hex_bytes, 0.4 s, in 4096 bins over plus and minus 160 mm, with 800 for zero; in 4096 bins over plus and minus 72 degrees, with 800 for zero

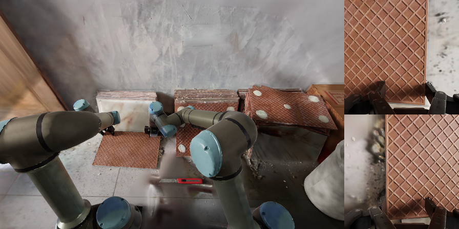R -136 904 620, -12 99 9, -99 -13 6, 70. L -464 902 643, 14 99 8, -99 13 9, 70. Camera 930, -2 74 67, 100 3 0

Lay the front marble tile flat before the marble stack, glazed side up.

71481B7708027A47E732D71D7F27787F57A2809339
